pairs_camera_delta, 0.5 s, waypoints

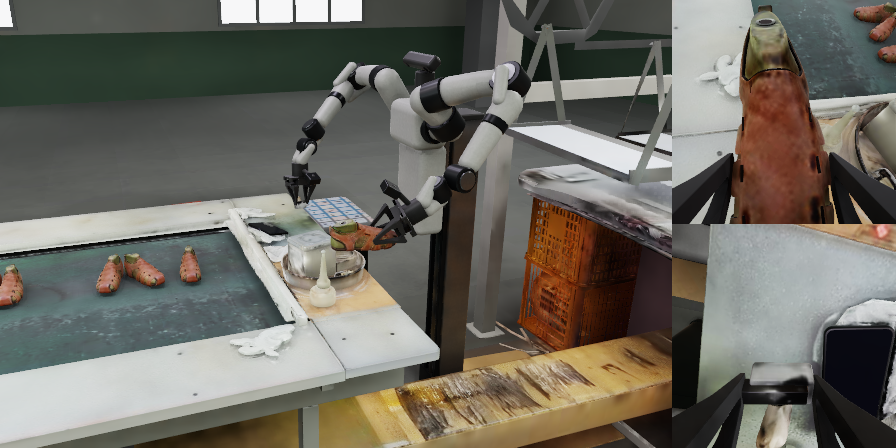R -121 -78 2213, 2 97 22, -86 13 -50, 42. L 96 25 1578, -86 50 13, -15 -48 86, 60. Camera 804, 0 -94 -34

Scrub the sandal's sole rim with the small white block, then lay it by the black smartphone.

R: position x=+20 y=+55 z=+30 rotation rx=+6.7 ry=-3.6 rz=+0.2 grip=-42 | L: position x=+26 y=+133 z=-12 rotation rx=-9.1 ry=+1.3 rz=-0.8 grip=-41
